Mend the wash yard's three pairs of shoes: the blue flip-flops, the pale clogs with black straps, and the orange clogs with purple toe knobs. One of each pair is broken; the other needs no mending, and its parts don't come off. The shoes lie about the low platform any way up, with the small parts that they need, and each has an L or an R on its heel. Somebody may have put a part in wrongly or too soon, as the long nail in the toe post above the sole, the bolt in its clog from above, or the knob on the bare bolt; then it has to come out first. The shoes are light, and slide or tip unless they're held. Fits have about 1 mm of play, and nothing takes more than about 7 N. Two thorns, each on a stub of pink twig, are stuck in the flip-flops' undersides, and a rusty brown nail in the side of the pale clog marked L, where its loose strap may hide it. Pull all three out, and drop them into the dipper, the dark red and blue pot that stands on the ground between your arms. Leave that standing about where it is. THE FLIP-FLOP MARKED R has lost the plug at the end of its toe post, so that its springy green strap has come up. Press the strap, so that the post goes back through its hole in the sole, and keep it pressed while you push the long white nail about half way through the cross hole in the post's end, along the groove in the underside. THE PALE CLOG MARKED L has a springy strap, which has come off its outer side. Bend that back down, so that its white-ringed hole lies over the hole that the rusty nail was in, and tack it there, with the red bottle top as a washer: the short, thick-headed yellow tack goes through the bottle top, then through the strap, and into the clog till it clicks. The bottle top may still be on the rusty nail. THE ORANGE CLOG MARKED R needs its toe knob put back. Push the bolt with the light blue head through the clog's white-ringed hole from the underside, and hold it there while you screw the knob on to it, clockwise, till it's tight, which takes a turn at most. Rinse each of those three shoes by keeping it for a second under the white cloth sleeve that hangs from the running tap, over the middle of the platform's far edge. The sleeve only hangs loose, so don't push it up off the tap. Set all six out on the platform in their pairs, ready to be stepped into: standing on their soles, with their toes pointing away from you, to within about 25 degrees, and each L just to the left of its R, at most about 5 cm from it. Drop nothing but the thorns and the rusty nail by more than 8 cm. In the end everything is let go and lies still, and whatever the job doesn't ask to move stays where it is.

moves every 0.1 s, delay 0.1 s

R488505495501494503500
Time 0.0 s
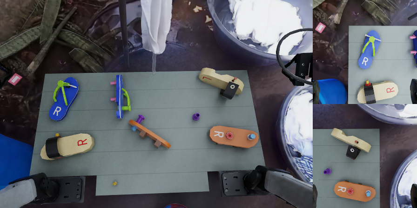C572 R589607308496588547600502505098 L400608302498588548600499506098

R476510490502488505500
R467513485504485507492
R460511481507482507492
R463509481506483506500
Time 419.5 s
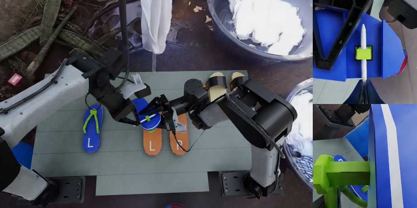C572 R487663287407506464472426561049 L487652282558571460541432439004

L505500504
L502500502
hold
hold
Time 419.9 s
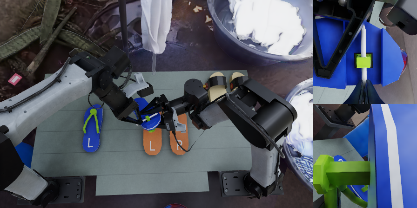C572 R487663287407506464472426561049 L488652283558571460541432439004

hold
L500500501501501500514
L500500501501501500514
L496499505502501500510
L490499507502501500500
L484489510503498502500
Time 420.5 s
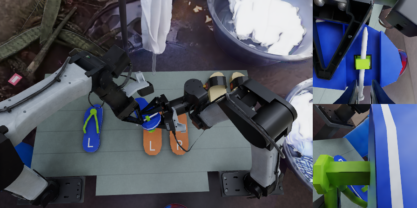C572 R487663287407506464472426561049 L488652284558571461540433438016

L479481513504495504500
R500500500499500500490 L478485509506490507508
R500500500498500500490 L480492502507487510508
L485495497511483511513
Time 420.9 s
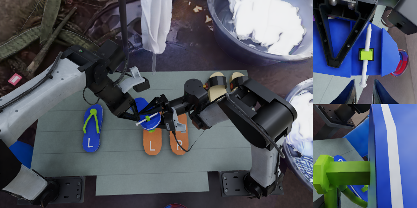C572 R487663287407505464472426561049 L485648286558575467546437438024

R500500500497500499490 L488500497513481511510
L490503496515479511513
L490504496515479510509
L489505497515477510513
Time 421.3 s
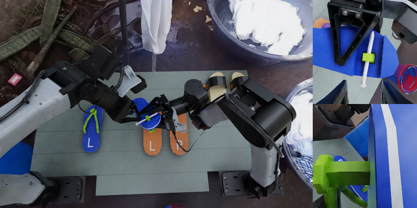C572 R487663287407505464472427563049 L485646286558581492559451436041

L488506499515477510510
R500499500498500499490 L488506501516476510514
R500499501497500499490 L487506503517475509510
R500496502495501499490 L487505504518474508514
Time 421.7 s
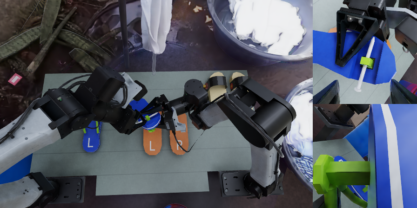C572 R487663287407505464471429564049 L487646285554582516571465439059

R499493504494501499490 L486504505519474508510
R499492504496501499490 L485503506520474507514
R499491505 L485502507521473507510
R499490506497502500490 L485506506521473508514
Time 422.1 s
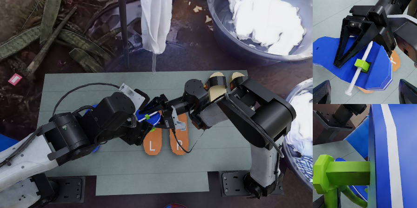C572 R487663287407505464470433568049 L490646283547579540582478447078

R499486507495503500490 L485509507522473508510
R498482511489504498490 L486506507523472506514
R498479514483505496490 L487504508523472506510
R497475517480506496490 L490498507523473503506
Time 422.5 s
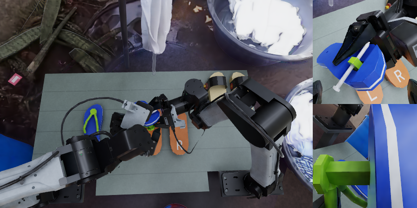C572 R487662288407504465469443576049 L492647281534571561591491460096

R497471519479507496490 L494491507524473500500
R498470519479507496490 L496488506525474498500
R498469519479508496490 L498487505525474497500
R499471518478508496490 L497492503524476499500
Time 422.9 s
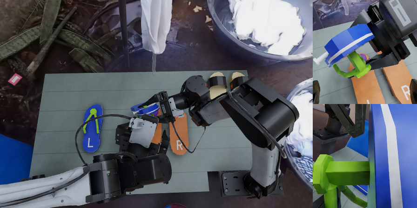C572 R486658291405502467469465588049 L494648279519559578597500477097

R499471518478508495490 L500495501524479500500
R499472517477508494490 L500499507520484502500
R499471517478508495490 L500502514516488504500
R501474514478508495490 L499500515512492501500
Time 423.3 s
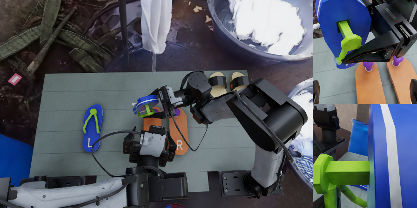C572 R486654294404503472471492595049 L497653278504548588599508491097

R503479511477508495490 L498498513510494499500
R505483508477508495490 L496494510508496499500
R506487505476508494490 L494493509507496500500
R507488504476508495490 L493493508507497501500
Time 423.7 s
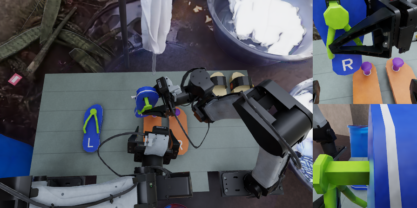C572 R487651296403503475476518596049 L498654279503545589599507493097

R507486505476508496490 L493494508507497501500
R508485505476509496490 L492494508507497501500
R508484505476509496490 L491495508506497502500
R508485504476508496490 L491496507505497503500
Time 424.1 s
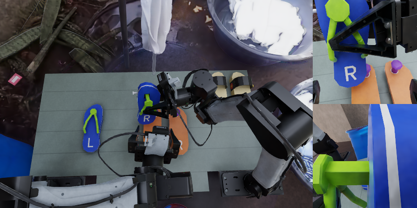C572 R488650296402503480483543589049 L499652279503543590600506494097

R508488504476508495490 L492498505503498502500
R509490502475508494490 L494500503502498502500
R509488501476508495490 L495502502
R508485502479507496490 L497502501
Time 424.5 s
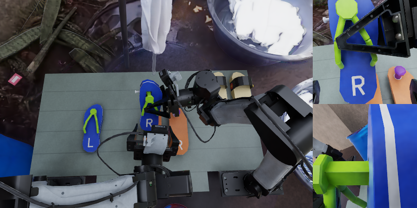C572 R490649296402506483491566575049 L497651281501540592600507496097

R507484503481506497490 L499503500
R506486503487505498490 L499503499
R505491502490505498490 L500502499
R505496502492504498490
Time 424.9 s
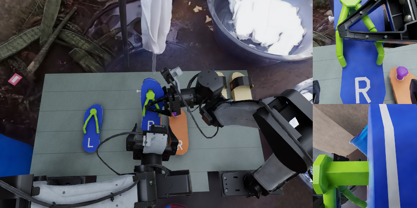C572 R490647296401507485496579562049 L497652281500539592600507496097

R505496502495504499490
R505495501498503499490
R504495501500503500490
R504493501502503501490
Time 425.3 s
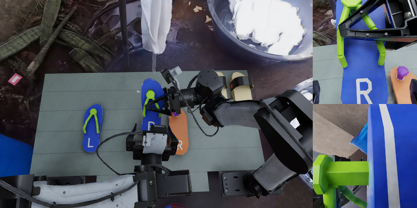C572 R491648296401508485498582556049 L497652281500539592600507497097

R504492502503503501490
R504493501503503501490
R503493501502503501490
R502496501
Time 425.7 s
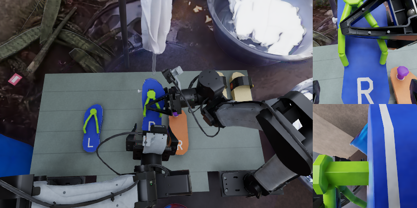C572 R491647296401507487498582557049 L497652281500539592600507497097

R501498501
hold
hold
hold
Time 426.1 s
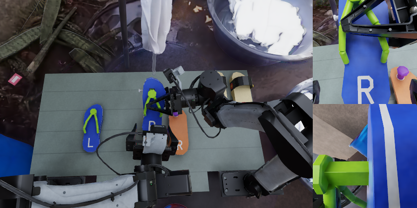C572 R492647297401507488499581558049 L497652281500540592600507497097

hold
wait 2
L499501503498502501500
L498503507497503501500
L496505513497503502500
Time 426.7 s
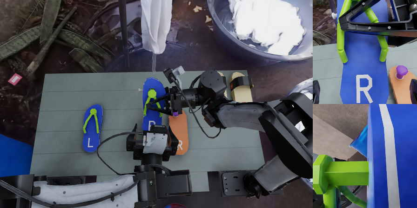C572 R492646297401507488499581558049 L498653281502541591600506495097

L494503518497502502500
L494497514498502502500
L495497511500501502500
L496498510
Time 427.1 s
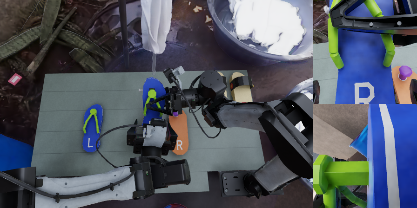C572 R492646297401507488499581558049 L497656286502543590600508495097

L496500511
L494502511
L494502509500500503500
L496500509500500502500
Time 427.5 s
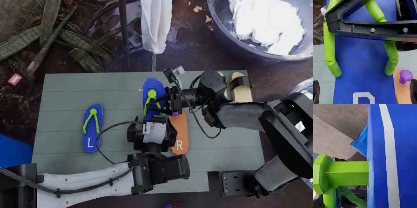C572 R492646297401507488499581558049 L497657288502543590600506495097

L498498509501499499500
L499497510502499498500
L498498507
L496500505
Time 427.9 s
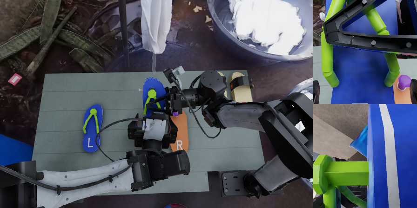C572 R492646297401507488499581558049 L498656291503542591600503496097

L495501503
L495501503
L495501503
L495501503
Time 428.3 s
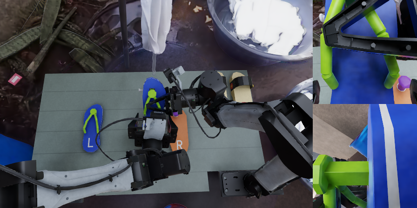C572 R492646297401507488499581558049 L497656291502542591600503496097

L496500503
L498499502
L499498501
L499498500
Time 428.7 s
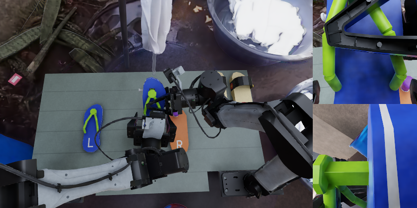C572 R492646297401507488499581558049 L497657291502541591600505496097

L499498500
L500498500
L500497500
L500497500
L500497500
L500497500
L500498500
L500498500
L500498500
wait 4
L500499500500500499460
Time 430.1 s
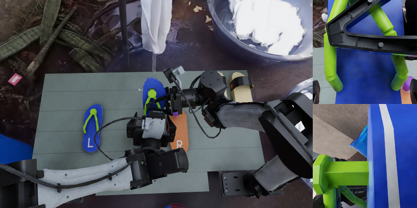C572 R492646297401507488499581558049 L496657291502541591600505496097

L500499500500500500460
L500500500499500500460
L498500500500500501460
L499500500500500501460
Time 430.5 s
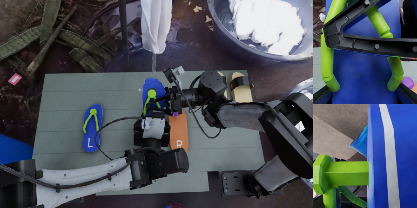C572 R491646297401507488499581558049 L497656291503541591600504496060

L498500500500500501460
hold
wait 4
R501500501501500500530
R501501501500500500530
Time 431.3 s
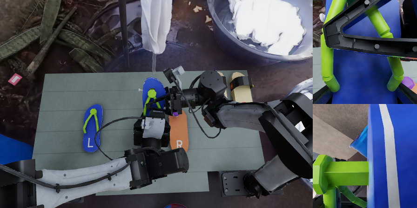C572 R491646296401507488499581558054 L497657291502542591600504495060

R500501501500500500523
R499502500 L504497501
R499502499 L504497501
R499502499 L504497501
R500502497501498500500 L504497501
R500501494501496500500 L503497501
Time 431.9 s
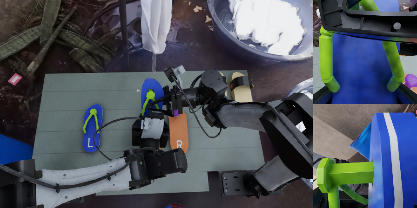C572 R492646297401507489499581558078 L496657291502542591600506495060

R507500492502494500500 L503497501
R514499491503493501500 L503497501
R527497497505495501500 L502498501
R537497500505497501500 L502498501500500500490
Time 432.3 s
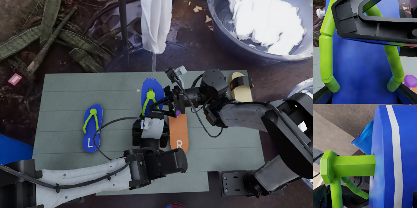C572 R496646296401507485497580559078 L496657291502542591600505496060

R538493509508500501500 L498500504500500503490
R534490516510503501500 L495503506500500505490
R528487519512504501500 L491506507500500507490
R528488522511506500500 L484510510499499510490
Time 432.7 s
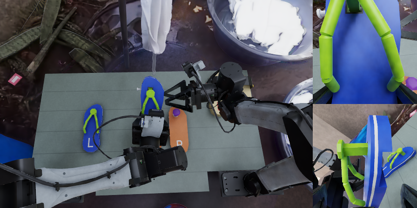C572 R508644302401508492502578563078 L495657293501541591600507496060

R529488526511508498500 L475514512499499512490
R530486530512510497500 L468517514499498514490
R520485523513507499500 L473516508498499513490
R522485520513507498500 L471517508498499514490
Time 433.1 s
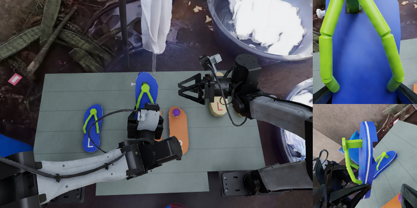C572 R518643310401512503512575565078 L488660298494542591599516500060

R528487519509508497500 L467519510498498514490
R535485522509510496500 L458524513498497517490
R525484519511507497500 L467520509498498515490
R527487513508507497500 L473517515499497515490
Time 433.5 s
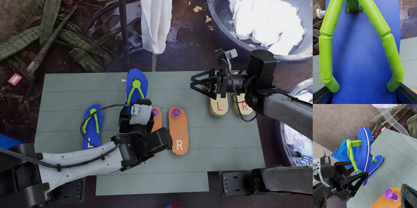C572 R528641315402517514522573564078 L479664303486541590597526503060

R533491509502509497500 L477515524501495515490
R532491508502509497500 L476517524500494516490
R522490506503506498500 L486524526498494519490
R514491504502504499500 L500523529497494517490
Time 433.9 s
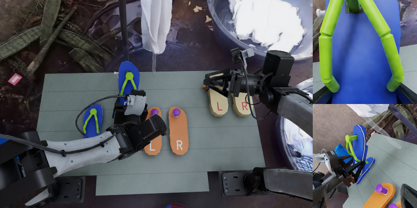C572 R538641316405520523530575558078 L473666312476538589593535510060

R510493504500503499500 L507519528498495513490
R506493503 L514516525498496511490
R503493504 L521514523498496510490
R502492505504500500500 L528515524499496508490
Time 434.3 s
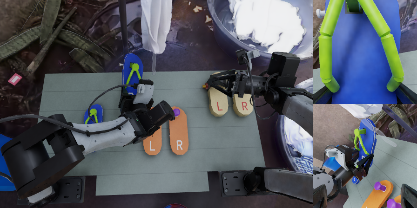C572 R540641316406522525532577555078 L479668322467536587588545514060

R501492505504500500500 L529514520499497506490
R501492505503500500500 L525514515499498505490
R501492504503500500500 L521513511499498504490
R501493504 L517514507499499504490
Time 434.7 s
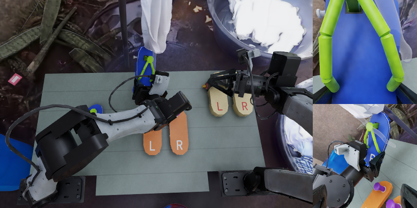C572 R540640317406521525532576557078 L489669329464536586586550515060

R500496502 L514515505499499503490
R500499501 L509515501499499503490
L508517500499499504490
L507518500498499505490
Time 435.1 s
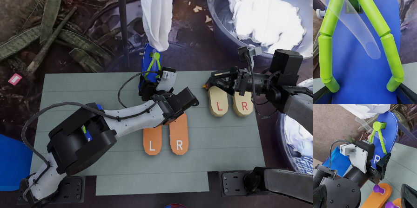C572 R541639317406521526532575558078 L493669331463536586585551515060

L507519500498500505490
L507520499498500505490
L505519498497500505490
L503519497498500505490
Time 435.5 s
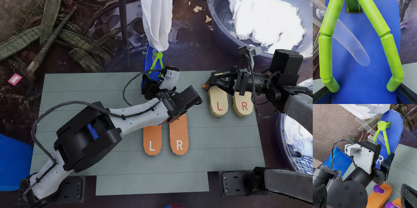C572 R541639317406521526532575558078 L495671333462536585583554514060

L501520496498500504490
L500519495498500504490
L500518495498500504490
L500516495499500503490
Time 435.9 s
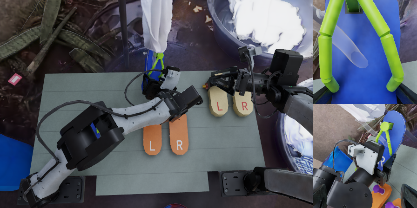C572 R541639317406521526533575558078 L495672333461537585582555514060

L501516495
L500516495
L500516495
L500514496
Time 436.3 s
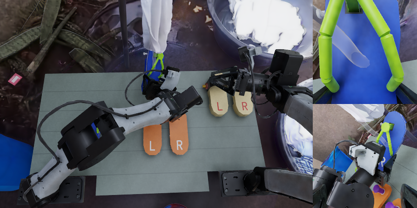C572 R541639317406521526533575558078 L494674333460537584581556514060

L499508498
L500502498
hold
hold
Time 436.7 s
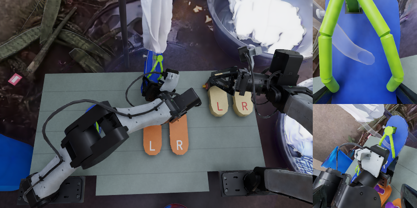C572 R541639317406521526533575558078 L494676332460536584581557514060

hold
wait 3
L497505489495501494490
L492510480490501488490
L485509469486500485490
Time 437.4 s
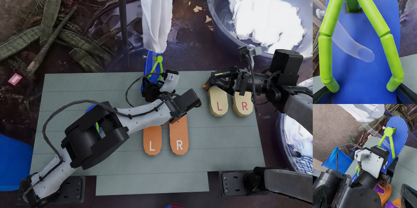C572 R541639317406521526532575558078 L492679330460540583581557512060

L484498465486500481490
L489488469490499479490
L488487468490499479490
L485493465488499480490
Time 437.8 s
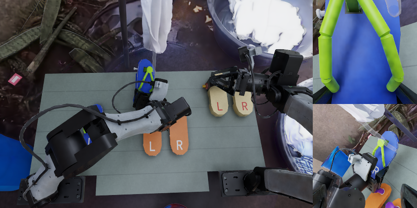C572 R541639317406521526532575558078 L486680319465554576588547506060

L484496466488499482490
L485497465488499481490
L484498463487499480490
L485498463487499482490
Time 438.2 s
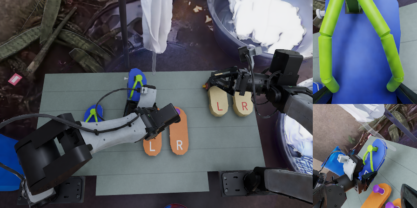C572 R541639317406521526532575558078 L478680308472567569593535503060

L485502463487499482490
L485507462487500482490
L484510462486500483490
L483514463487500483490
